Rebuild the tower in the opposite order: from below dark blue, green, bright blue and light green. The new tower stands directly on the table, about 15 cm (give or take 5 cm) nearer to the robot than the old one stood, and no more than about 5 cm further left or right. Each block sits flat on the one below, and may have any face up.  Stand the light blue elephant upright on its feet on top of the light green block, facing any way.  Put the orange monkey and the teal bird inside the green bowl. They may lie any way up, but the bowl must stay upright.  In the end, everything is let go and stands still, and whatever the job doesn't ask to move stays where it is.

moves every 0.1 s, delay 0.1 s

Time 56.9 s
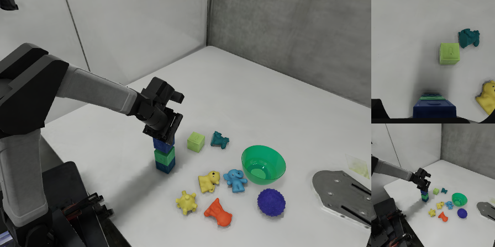C543 R483643379528582549587499451048

R499509499
R500504500
hold
hold
hold
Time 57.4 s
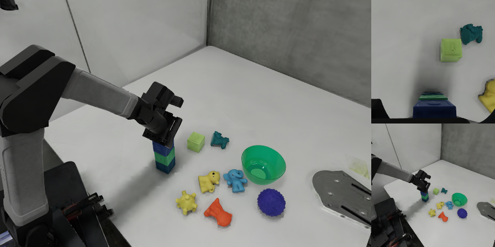C543 R482646378527583549587500451048

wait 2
R500500500500499500528
R500500500500499500527
R501500500500499500526
R500500500500499500505
R500500500
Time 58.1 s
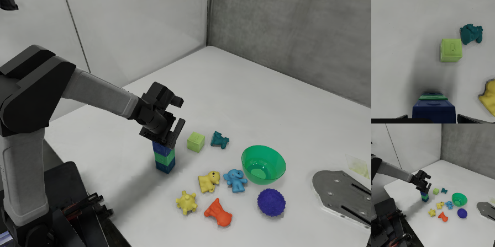C543 R482646378527583548587500451075

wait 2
R501486500
R501473500
R503450504
R510425513505500496500
R514429518509500493500
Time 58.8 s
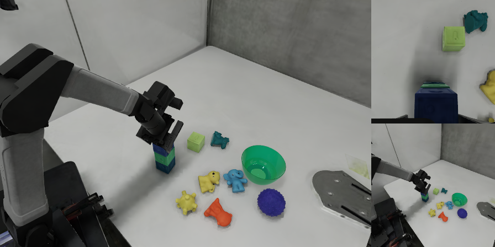C543 R479644375522588541587501452074

R518441527510501492500
R515459528506501495500
R513483529503500498500
R513504531
R513522524
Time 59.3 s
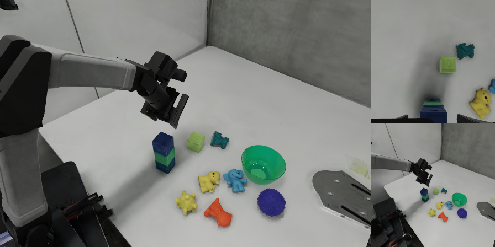C543 R485627384527583549588499453074

R514527522
R519522521502502499500
R522518521503502498500
R525518518503502498500
R527519515502502498500
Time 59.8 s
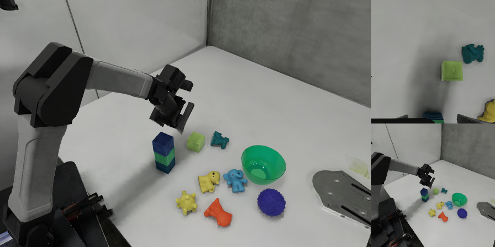C543 R490642393525584548588500453074

R529521512
R532520509502502498500
R525510506502502498500
R523507505
R522505507502500498500
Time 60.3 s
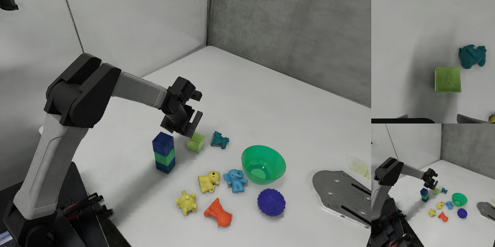C543 R497653395527584546587499451074

R523506508503500498500
R520505505
R517504504
R515501505503499499500
R514499507503499499500
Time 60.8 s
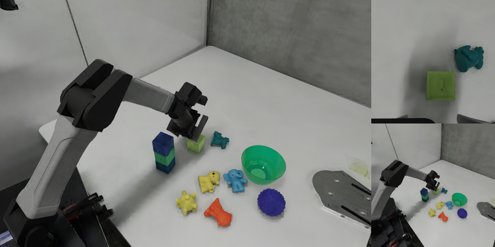C543 R503659396528584546587498450074

R513499506503499499500
R513499506503500499500
R513500505503500500500
R513500505503500500500
R511497505503499499500
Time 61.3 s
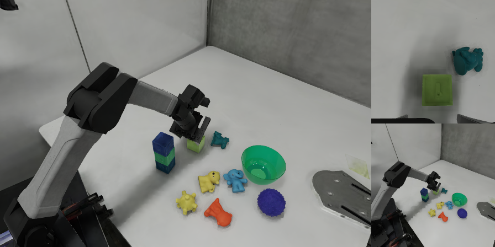C543 R505661396528584546587498451074

R508495505503499499500
R507494506503499499500
R507494506503499500500
R507494505
R506494505
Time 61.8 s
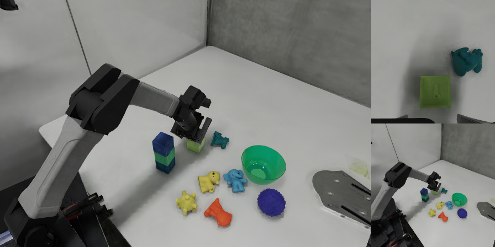C543 R506661397528584547587498451074

R505495503
R503497501
R501499500
hold
R499502499
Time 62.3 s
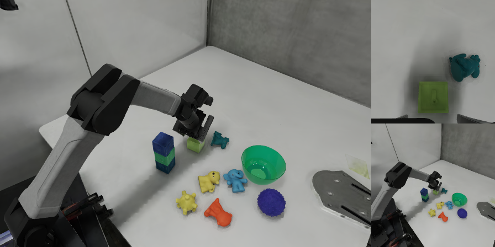C543 R508660398528583549587499451074

R499502499
hold
hold
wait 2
R504508505
R507517511
